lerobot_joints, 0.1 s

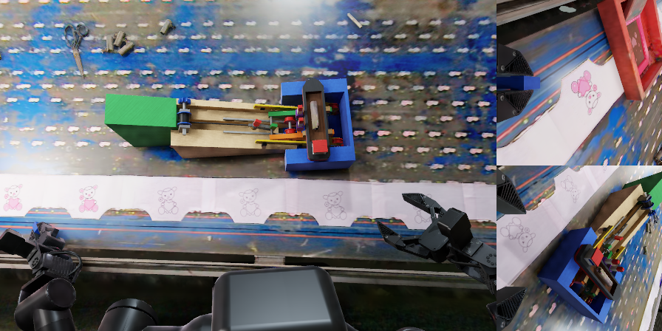R joints 81 -46 -56 -146 -43 19 30, 267 -282 202, 54 54 -64, 71 -71 0, 85. L joints 38 24 40 -105 63 25 32, 221 695 31, 41 64 -65, 84 -55 0, 17. Camera 153 -7 1102, 24 7 -97, 1 -100 -7
{"right_j1.pos": 81.2, "right_j2.pos": -46.0, "right_j3.pos": -56.0, "right_j4.pos": -146.1, "right_j5.pos": -43.2, "right_j6.pos": 18.9, "right_j7.pos": 30.2, "right_grip.pos": 83, "left_j1.pos": 38.3, "left_j2.pos": 24.5, "left_j3.pos": 40.3, "left_j4.pos": -105.0, "left_j5.pos": 63.1, "left_j6.pos": 25.3, "left_j7.pos": 32.2, "left_grip.pos": 16}

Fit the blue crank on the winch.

{"right_j1.pos": 81.2, "right_j2.pos": -46.0, "right_j3.pos": -56.0, "right_j4.pos": -146.1, "right_j5.pos": -43.2, "right_j6.pos": 18.9, "right_j7.pos": 30.2, "right_grip.pos": 84, "left_j1.pos": 40.2, "left_j2.pos": 24.7, "left_j3.pos": 43.1, "left_j4.pos": -109.2, "left_j5.pos": 65.9, "left_j6.pos": 28.0, "left_j7.pos": 34.3, "left_grip.pos": 3}
